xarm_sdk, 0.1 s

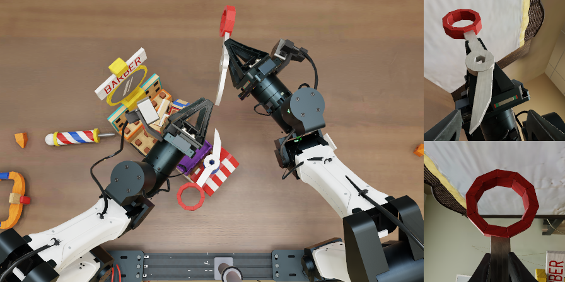R 398 -43 305, 73 66 19, 6 21 -98, 15. L 288 6 289, 74 -61 28, -47 -18 87, 51. Camera 32 -2 896, 29 -1 -96, 0 -100 1
right.set_servo_cartesian([397.6, -42.9, 305.2, -78.9, 6.4, -46.7])
right.set_gripper_position(135)
left.set_servo_cartesian([288.0, 6.3, 288.5, 72.4, -24.4, 58.1])
left.set_gripper_position(455)

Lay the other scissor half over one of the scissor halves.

right.set_servo_cartesian([397.8, -43.1, 310.1, -78.0, 6.1, -46.7])
right.set_gripper_position(0)
left.set_servo_cartesian([288.8, 6.0, 291.4, 71.9, -24.1, 58.4])
left.set_gripper_position(450)
